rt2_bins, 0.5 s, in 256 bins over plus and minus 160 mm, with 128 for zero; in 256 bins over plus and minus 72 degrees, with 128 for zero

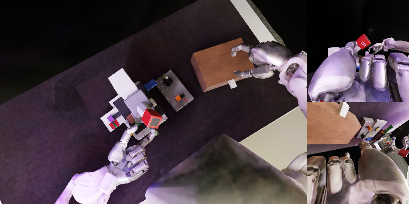R 342 -358 176, 30 44 -85, -88 48 -7, 50, tips -61 -64 200, -56 -122 199, -28 -76 100, -9 -79 93, 10 -87 83. L 308 28 279, 34 -75 57, -52 -65 -55, 45, tips -54 69 199, -52 123 199, -23 75 103, -3 77 97, 16 85 87. Camera 247 38 952, 17 -11 -98, -54 -84 0

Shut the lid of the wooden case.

0 128 128 128 128 128 128 113 128 128 128 128 127 128 128 128 128 128 128 128 128 128 128 127 130 127 128 128 128 127 128 128 128 128 128 128 128 128 128 128 128 128 128 128 128
